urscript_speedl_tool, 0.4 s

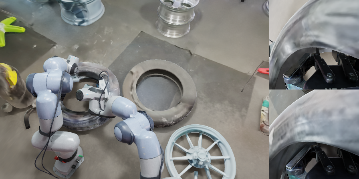R -231 1266 779, 34 76 56, 29 49 -83, 40. L -562 1254 704, -34 66 -67, -29 61 74, 39. Camera 1337, 0 85 53, 100 0 0

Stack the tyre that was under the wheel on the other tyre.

speedl(in_tool([0.040, -0.048, -0.065, 0.00, 0.03, -0.01]), a=5) # right
rq_move(140) # right
speedl(in_tool([0.040, -0.032, -0.038, 0.00, 0.00, -0.01]), a=5) # left
rq_move(138) # left
